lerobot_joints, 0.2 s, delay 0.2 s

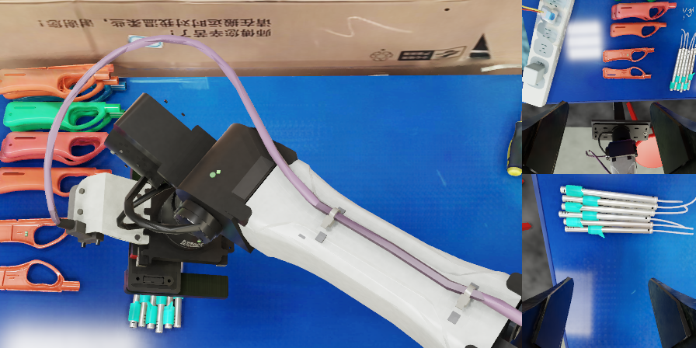R joints 55 119 103 -56 -15 -36, 235 72 112, -4 39 -92, 100 7 -1, 79. L joints 12 86 111 -88 5 10, 273 356 317, 46 1 -89, 1 -100 0, 87. Camera 52 -9 817, 36 2 -93, 5 -100 0
{"right_j1.pos": 55.3, "right_j2.pos": 118.7, "right_j3.pos": 103.2, "right_j4.pos": -56.5, "right_j5.pos": -14.6, "right_j6.pos": -36.0, "right_grip.pos": 91, "left_j1.pos": 11.5, "left_j2.pos": 85.8, "left_j3.pos": 110.5, "left_j4.pos": -87.8, "left_j5.pos": 5.2, "left_j6.pos": 9.9, "left_grip.pos": 100}

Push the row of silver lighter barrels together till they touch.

{"right_j1.pos": 55.0, "right_j2.pos": 118.3, "right_j3.pos": 102.5, "right_j4.pos": -54.3, "right_j5.pos": -16.2, "right_j6.pos": -36.7, "right_grip.pos": 92, "left_j1.pos": 11.5, "left_j2.pos": 85.8, "left_j3.pos": 110.5, "left_j4.pos": -87.8, "left_j5.pos": 5.2, "left_j6.pos": 9.9, "left_grip.pos": 100}
